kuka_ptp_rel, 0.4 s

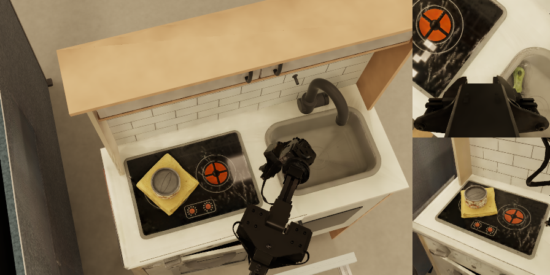R joints -37 22 14 31 51 -100, 319 -163 59, 27 25 -93, 67 -75 -1, 33. Camera -1 47 1123, 36 -8 -93, -21 -98 0

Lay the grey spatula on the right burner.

PTP_REL {A1 -8.07, A2 15.00, A3 -18.19, A4 4.57, A5 7.68, A6 -9.54}
GRIP(35.5)
